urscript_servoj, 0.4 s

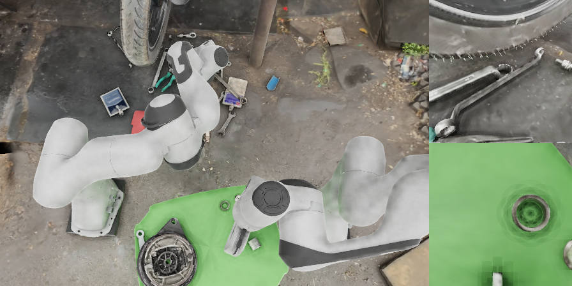R joints 77 -44 36 -160 25 126 67, -121 -87 293, 5 13 -99, 94 -34 0, 8. L joints 91 -71 -119 -108 -21 149 -39, 588 142 74, 48 54 -69, 76 -65 3, 47. Camera -308 -11 1187, 42 1 -91, 6 -100 2
servoj([1.3446, -0.7750, 0.6350, -2.7980, 0.4339, 2.2027, 1.1709]) # right
rq_move(228) # right
servoj([1.5869, -1.2409, -2.0851, -1.8813, -0.3590, 2.5937, -0.6891]) # left
rq_move(102) # left

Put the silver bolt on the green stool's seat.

servoj([1.3481, -0.7827, 0.6343, -2.8034, 0.4374, 2.2033, 1.1693]) # right
rq_move(255) # right
servoj([1.9428, -1.4251, -2.1087, -1.3290, -0.3184, 2.4029, -0.6827]) # left
rq_move(98) # left
